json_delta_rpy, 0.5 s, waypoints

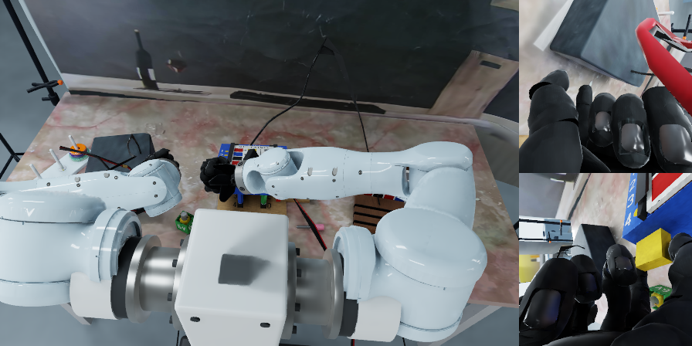R 412 92 148, 65 3 -76, 6 -100 0, 28, tips -31 -120 202, -7 -160 190, -7 -127 124, 12 -123 117, 18 -112 91. L 370 255 149, 0 34 -94, 100 0 0, 22, tips -6 131 209, 9 150 197, 4 121 123, 13 120 110, 28 119 94. Camera -191 -32 915, 64 2 -77, 7 -100 3

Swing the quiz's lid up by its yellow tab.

{"right": {"position": {"x": 88.2, "y": 3.8, "z": 61.0}, "rotation": {"roll": 0.3, "pitch": 0.3, "yaw": -0.8}, "grip": 0.20, "thumb": {"thumb_x": -0.1, "thumb_y": -0.2, "thumb_z": -0.1}, "index": {"index_x": 0.4, "index_y": 0.6, "index_z": -0.4}, "middle": {"middle_x": -0.1, "middle_y": 0.0, "middle_z": -0.1}}, "left": {"position": {"x": -0.1, "y": 0.1, "z": 0.0}, "rotation": {"roll": -0.2, "pitch": 0.0, "yaw": -0.3}, "grip": 0.27, "thumb": {"thumb_x": 0.1, "thumb_y": 0.0, "thumb_z": 0.0}, "index": {"index_x": 0.1, "index_y": -0.2, "index_z": -0.2}, "ring": {"ring_x": -0.1, "ring_y": 0.0, "ring_z": -0.1}}}
